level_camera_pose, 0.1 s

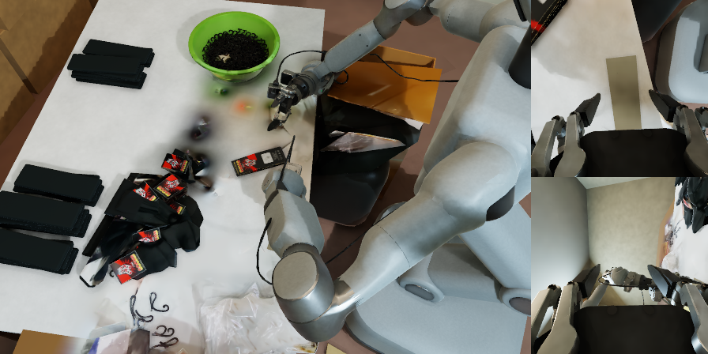R 25 921 737, -48 -25 -84, -12 97 -21, 82. L 76 1146 539, 7 98 18, 94 0 -35, 82. Camera 1192, 1 86 51, 100 -1 0
R506730434452475416488597479082 L519786385507598518594500465082

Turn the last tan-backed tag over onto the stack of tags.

R506730434452475416487597479082 L519787384506598519595500468082
